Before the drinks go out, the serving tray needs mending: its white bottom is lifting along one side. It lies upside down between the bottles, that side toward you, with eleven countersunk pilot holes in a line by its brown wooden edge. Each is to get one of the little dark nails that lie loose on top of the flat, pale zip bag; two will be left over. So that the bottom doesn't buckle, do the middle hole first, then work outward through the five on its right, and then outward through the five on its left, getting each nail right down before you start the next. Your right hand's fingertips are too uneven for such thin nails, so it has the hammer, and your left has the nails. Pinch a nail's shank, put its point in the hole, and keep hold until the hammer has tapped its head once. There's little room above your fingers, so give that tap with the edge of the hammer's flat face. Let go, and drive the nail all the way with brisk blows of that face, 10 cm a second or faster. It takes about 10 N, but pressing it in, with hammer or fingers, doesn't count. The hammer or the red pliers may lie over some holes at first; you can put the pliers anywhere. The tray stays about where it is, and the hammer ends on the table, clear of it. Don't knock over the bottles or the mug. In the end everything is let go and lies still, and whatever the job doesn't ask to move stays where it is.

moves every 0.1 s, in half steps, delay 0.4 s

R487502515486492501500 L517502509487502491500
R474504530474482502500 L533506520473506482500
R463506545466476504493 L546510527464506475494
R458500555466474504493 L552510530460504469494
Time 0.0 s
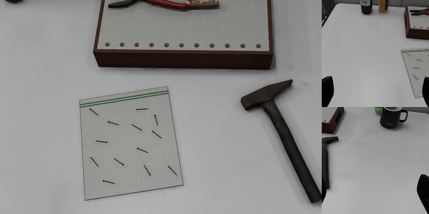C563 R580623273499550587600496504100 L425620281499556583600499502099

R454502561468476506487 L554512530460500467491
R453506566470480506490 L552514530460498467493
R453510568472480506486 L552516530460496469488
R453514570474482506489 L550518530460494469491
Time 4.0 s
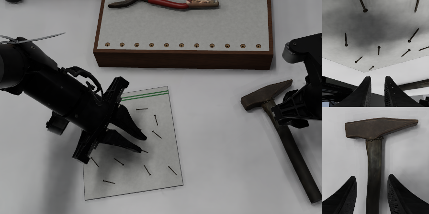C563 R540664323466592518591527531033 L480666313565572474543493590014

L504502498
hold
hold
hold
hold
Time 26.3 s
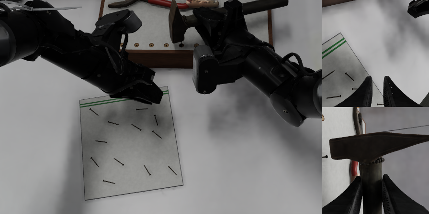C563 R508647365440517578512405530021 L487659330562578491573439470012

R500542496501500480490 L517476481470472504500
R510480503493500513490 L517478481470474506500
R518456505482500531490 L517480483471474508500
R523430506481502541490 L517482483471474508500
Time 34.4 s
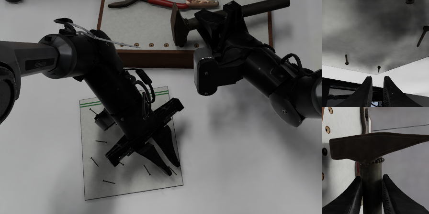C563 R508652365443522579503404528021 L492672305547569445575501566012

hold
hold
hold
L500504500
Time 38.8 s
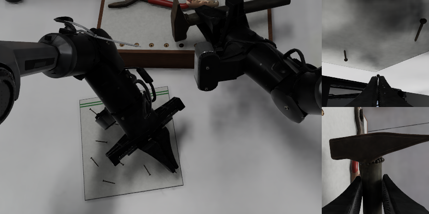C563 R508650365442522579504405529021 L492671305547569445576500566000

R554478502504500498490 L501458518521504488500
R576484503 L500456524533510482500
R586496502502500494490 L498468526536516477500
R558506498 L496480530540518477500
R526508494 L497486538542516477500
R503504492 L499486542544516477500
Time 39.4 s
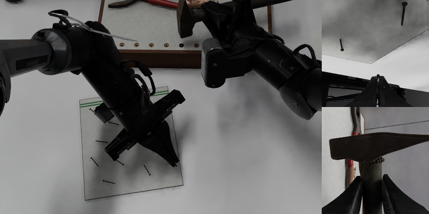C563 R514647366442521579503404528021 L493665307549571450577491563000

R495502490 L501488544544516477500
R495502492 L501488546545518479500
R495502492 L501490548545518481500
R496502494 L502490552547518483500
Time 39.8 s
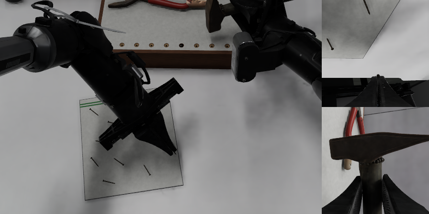C563 R523648367444523579501404528021 L492661310553575459582469548000

R498502496 L502490556547518483500
L502490558547518483500
L504488562549520482500
L505486564551520484500
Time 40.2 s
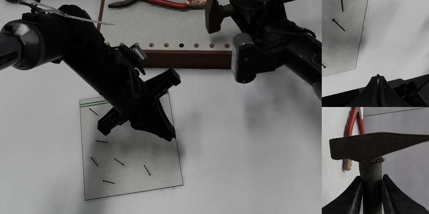C563 R522648367443522579501404528021 L493659315556576467583453531000

L505486566551520486500
L503488566551520488500
L503488566549520490500
L503490568549520490500
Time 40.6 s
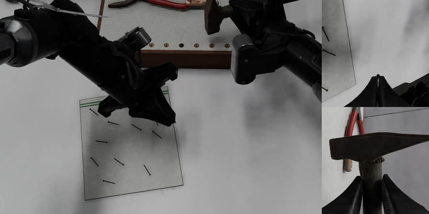C563 R522648366443522579501404528021 L493658322559577477580441507000

L505492568550520492500
L505494568550520492500
L503498568550520494500
L503502566548520497500
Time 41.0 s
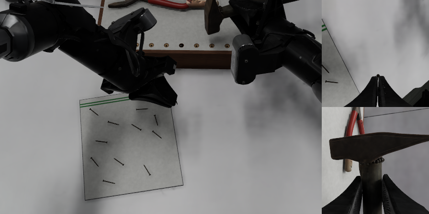C563 R522648366443522579501404528021 L494655330562578488575438477000

L501504566548520499500
L503506566548522501500
L501506568546522501500
L503508566546522503500
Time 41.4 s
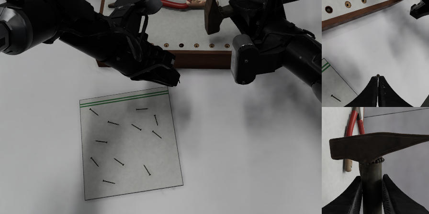C563 R522648366443522579501404528021 L495653339564577499567444451000

L503508566546520503500
L503510564546520505500
L503510564546520505500
L504512562547522507500
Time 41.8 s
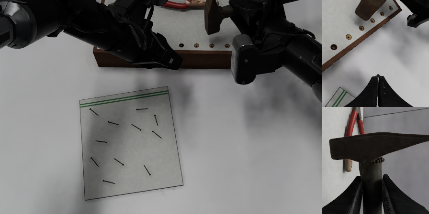C563 R522648366443522579501404528021 L497653346564576507557458429000

L504512560545522507500
L508518554541520507500
L509522545533516508500
L511524539527512506500
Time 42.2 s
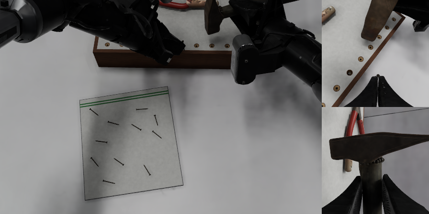C563 R522648366443522579501404528021 L498653354565575515545479413000

L508518529516506503500
L507516518508502501500
L509516511504500502500
L511518507502500502500
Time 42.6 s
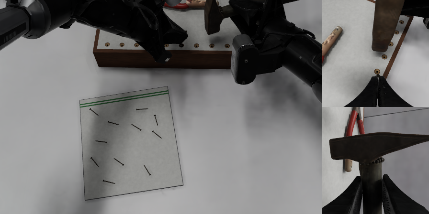C563 R522648366443522579501404528021 L499655360564574521534497406000

L511518507
L508518505
L508516505
L507514508
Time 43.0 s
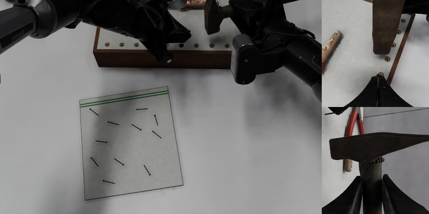C563 R522648366443522579501404528021 L501657360564574520531499405000

L503514508
L499514510
L499514510
L499514510
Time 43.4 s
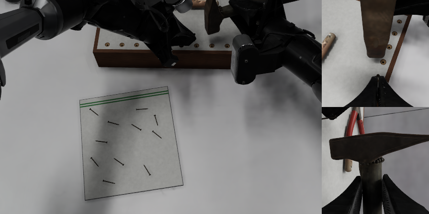C563 R522648366443522579501404528021 L503657359564574519529500404000

L499514510
L499512508
L498506504
hold
hold
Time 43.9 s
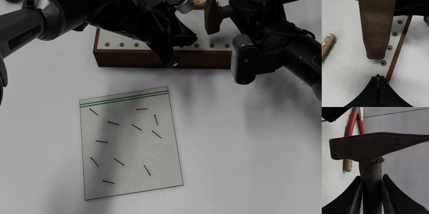C563 R522648366443522579501404528021 L503658360564574521530500405000

hold
L500506494
L499510490
L501510492
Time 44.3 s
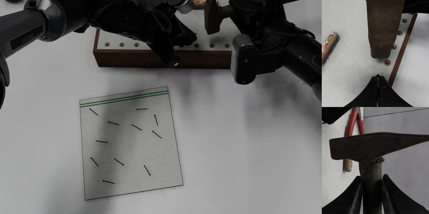C563 R522648366443522579501404528021 L503659361564574521531501405000

L502506496
hold
L500502500
L500504500
L500504500
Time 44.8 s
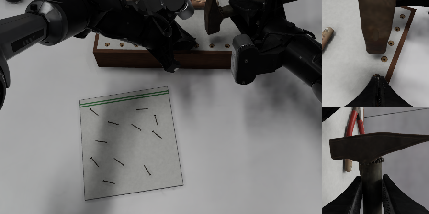C563 R522648366443522579501404528021 L503661359564574521531500405000

R498498498500500502490 L500506500
R498496498 L500506500
R496494498 L500508500
R494492496 L500510498
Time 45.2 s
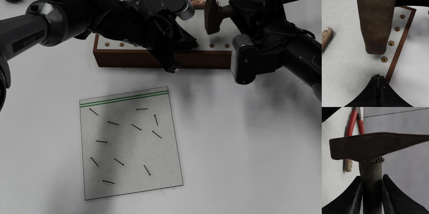C563 R522648366443522579501404528021 L503661359564574522531501405000

R490490495500500502490 L500510498
R487488493 L498510498
R487490493502502504490 L498510496
R490490495 L498510496
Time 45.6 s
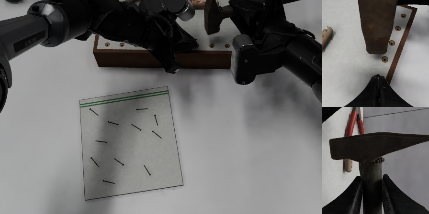C563 R522648366443522579502404528021 L503661360564574522532501405000

R492494497 L498510496
R492496497 L496510496
R494498498 L496510496
R496502498 L496510494
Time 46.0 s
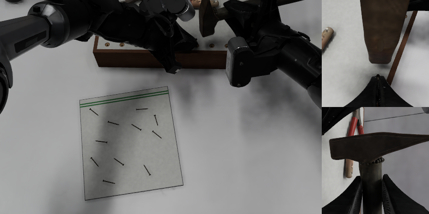C563 R520647365442521578503404528021 L503662360564573522532501405000

R498504500 L494510494
R502506500 L493510492
R502506500 L493506492
R502504500 L493506492
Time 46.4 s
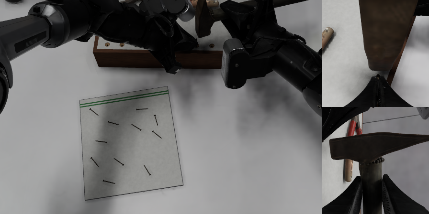C563 R518647364442520579504404528021 L503662360564573523532501405000

L496504494
L496504496
L496504496
L496504496
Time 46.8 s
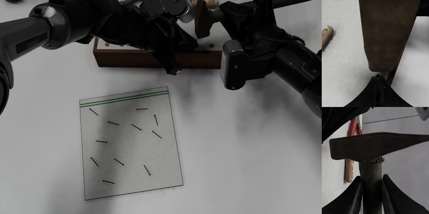C563 R518647364442520579504404527021 L503662360564573523532502405000

L496504496
L496504496
L496504496
L498504496
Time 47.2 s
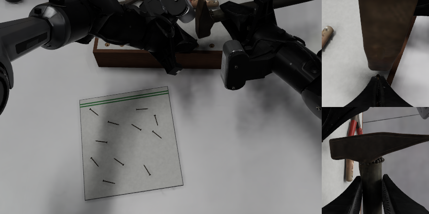C563 R518648364443520579504404527021 L503662360564573523532502405000

L498504496
L500502496
R496474502 L500502496
R492450503 L500502496
R494482504 L500502496
R496522504 L500502496
R498558506 L500504496
R500580506 L500502496
R500524504 L500502496
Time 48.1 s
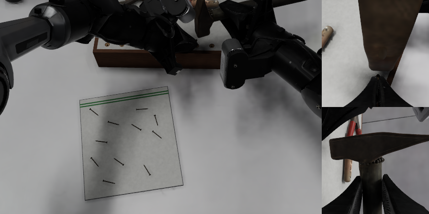C563 R517645364443520579503404527021 L503662360564573523532502405000

R500470504 L500502496
R500448502496500494490 L500502496
R498446500494498506490 L500502496
R496452500493498519490 L500502496
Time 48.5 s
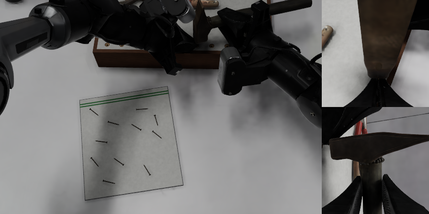C563 R517652365442517580507403525021 L503663360564574523532502405000

R494466502492496527490 L500502496498502500514
R496470504490496529490 L500502496498502500512
R498472504495498520490 L488486495500502498507
R502476506499500512490 L474472500
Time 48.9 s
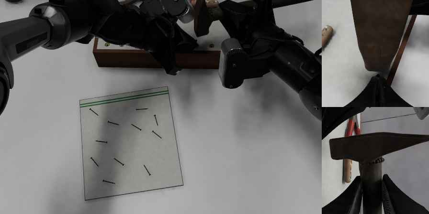C563 R517646364442519579508404528021 L503663360564574523532502405000

R498508506507500489490 L461462489496490498500
R494538506514500471490 L453450485492482499500
R490564503519500459490 L457448483484472495500
R488578497519500453490 L463446485477466494500
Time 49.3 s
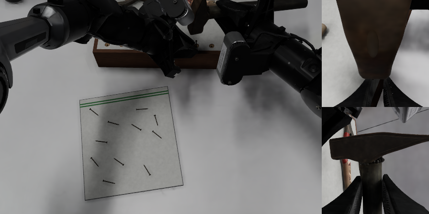C563 R516645363439517578518408534021 L502663357565574519530498405012

R494522502509500483490 L467448484473462492500
R505476508495500510490 L469452482471462492500
R513456509482500531490 L469458482471462494500
R517430509481500543490 L471460482472462496500
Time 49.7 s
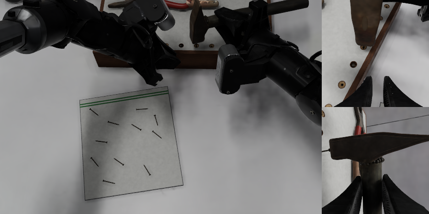C563 R515651363442520579505404528021 L494661351562577515536488407012

R509464507495500516490 L471462482472460496500
R498516504505500486490 L471464482472460498500
R492560501513500461490 L471466482472460498500
R488580495515500453490 L473468482472462500500
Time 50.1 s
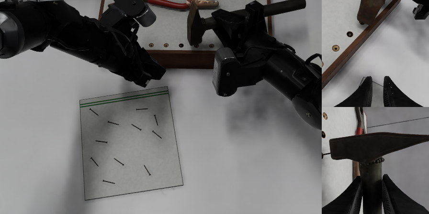C563 R515648364440518578512406531021 L487659343560580508554467422012

R496528500505500482490 L473472482472462500500
R507476508495500512490 L473474482472462502500
R515456509482498531490 L475476482474460504500
R517430509481498543490 L475476484474460504500
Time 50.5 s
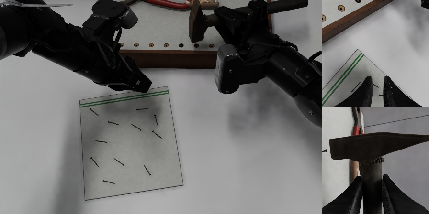C563 R515651364442519579505404527021 L481658337558582502566454441012

R509466507493500515490 L477478486474460504500
R498516504505500486490 L477478486474460506500
R492560499513500461490 L477482488474462508500
R488582495515500451490 L477484488474462508500
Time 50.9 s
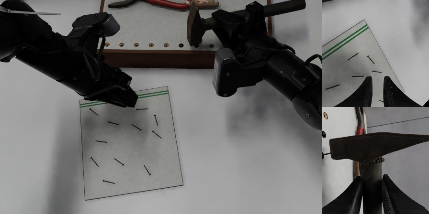C563 R515650363441518578510405529021 L476658329555583494577447465012

R496530500505500482490 L479486489474462508500
R507478508495500512490 L479486489477462510500
R513456507482500531490 L481488491477462512500
R517430509481500543490 L481490491475462512500
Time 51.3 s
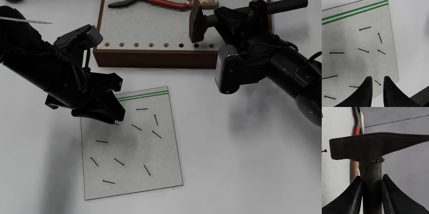C563 R515652363442520579502403526021 L470659322551585485585448496012

R509466507493500515490 L483494493475464514500
R500518504505500486490 L484496495475464514500
R492562499513500461490 L486502495475464516500
R488584495515500451490 L486508495473466516500
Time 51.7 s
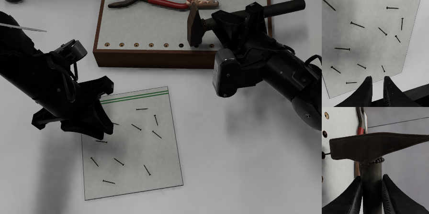C563 R515649364440517578513406531021 L466660316548585477588457522012

R496530500505500482490 L488512497471466518500
R506476506495500512490 L488514499471468520500
R515456507482500531490 L492516507477472518500
R517430509481500543490 L495516514483476515500
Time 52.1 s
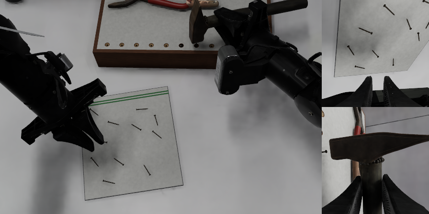C563 R515652364442519579505404527021 L462660312544584469586470542012

R508468505493500515490 L499518520491484509500
R500520502505500486490 L502518524496488504500
R494564496513498461490 L506508526502492500500
R487586493515500451490 L508498527506494498500
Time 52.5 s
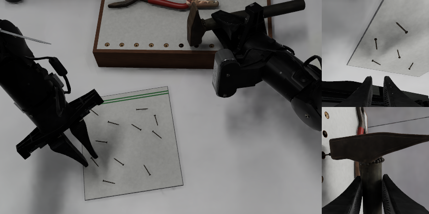C563 R515649364440517579513406530021 L459665306539581456580493559012

R496532498505500482490 L508492527510496497500
R504478506495500512490 L510492527510496497500
R513456507480498532490 L510492525510496497500
R519430509479500544490 L510492525510496497500
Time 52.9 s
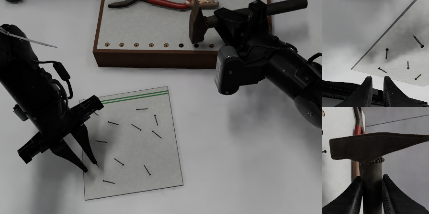C563 R515653364442519579502403525021 L458668306538580453579499562012

R510468505493500515490 L508492522508496497500
R500518502505500486490 L507494518508496497500
R494564496513500461490 L507496512506496498500
R490578495513500457490 L505496510
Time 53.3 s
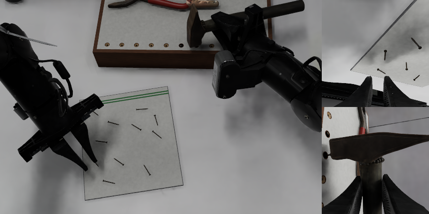C563 R515650364440517578513406531021 L458668307538580454579498562012

R490560495510500465490 L503498508
R496518500503500486490 L500500506
R502508504494500496490 L500500504
R506502506488500503490
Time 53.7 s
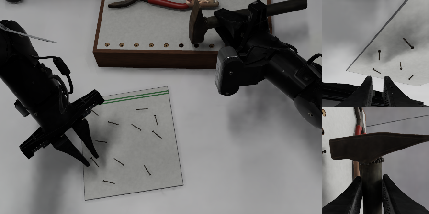C563 R515654363442520579503403526021 L459667308539580455578497563012

R507496508488500505490
R507488508490498505490
R507482508492500505490
R505476510496500506490
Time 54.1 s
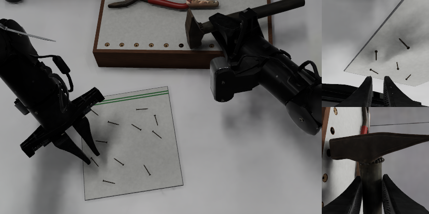C563 R514654363442519580500403523021 L459667309540581457577496563012

R505472512498500506490
R505468512499500508490
R505470512498500506490
R505474512
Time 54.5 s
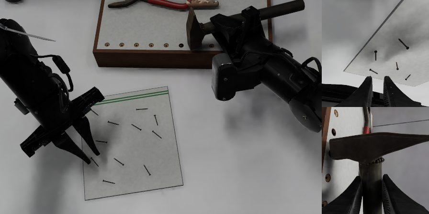C563 R514654363442521578502404528021 L459667309540581457577496563012

R503480510
R503484510
R503486510
R503486510
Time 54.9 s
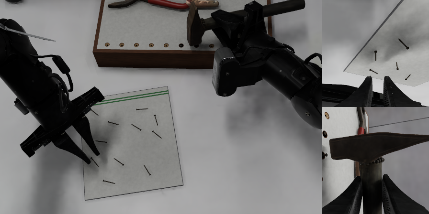C563 R514651364441520578506405529021 L459667309540581457577496563012

R503486508
R502490504
R502496502
hold
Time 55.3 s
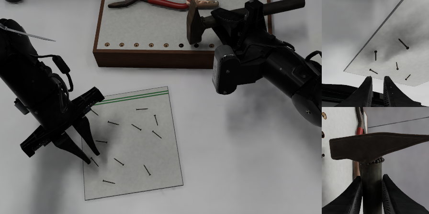C563 R514651364441520578506405529021 L459667309540581457577496563012

hold
hold
R506484498495500516490 L498508500496500500500
R512466495490500533490 L498514500
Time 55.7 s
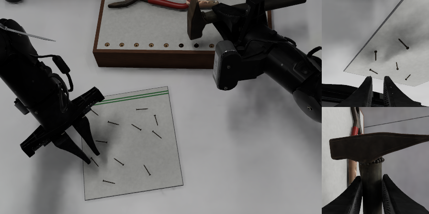C563 R515649365441520578506404529021 L459667309540581457577496563012

R506498494497500512490 L498518500494500502500
R497538492507500485490 L498524500492500503500
R491576487513500463490 L498524502490500503500
R485600481515500453490 L498524502492500503500
R493548486503500482490 L498522502494500502500
R504486494495500514490 L498522500
